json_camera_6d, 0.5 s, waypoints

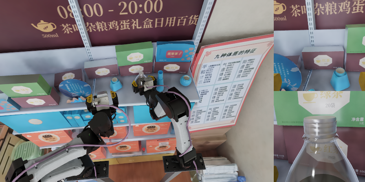R 32 -69 991, -37 -83 42, 93 -32 19, 94. L -162 19 737, -24 -81 54, 97 -19 15, 82. Camera 867, -3 -57 -82
{"right": {"position": [0.032, -0.069, 0.991], "rotation": [0.023, -0.460, -0.887, 0.928, -0.320, 0.190], "gripper": 0.094}, "left": {"position": [-0.162, 0.019, 0.737], "rotation": [0.021, -0.561, -0.827, 0.971, -0.186, 0.151], "gripper": 0.082}}

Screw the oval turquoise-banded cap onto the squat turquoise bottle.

{"right": {"position": [0.062, -0.021, 0.952], "rotation": [-0.077, -0.540, -0.838, 0.926, -0.350, 0.141], "gripper": 0.094}, "left": {"position": [-0.134, 0.010, 0.831], "rotation": [-0.003, -0.546, -0.838, 0.951, -0.260, 0.166], "gripper": 0.083}}
